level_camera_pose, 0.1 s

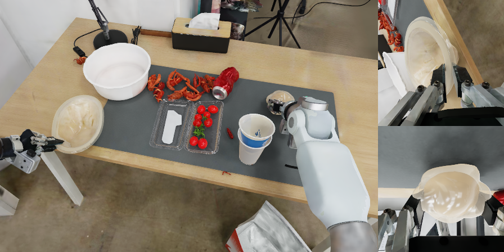R 319 713 627, 7 60 80, -100 0 9, 67. L -373 680 432, 48 70 53, -51 71 -48, 9. Camera 749, 0 81 59, 100 0 0
R580678407507560580400500509067 L407670358548570553449571452009

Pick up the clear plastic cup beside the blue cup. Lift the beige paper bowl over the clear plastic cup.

R580665404500556583400498501045 L408661358548569553449572453000
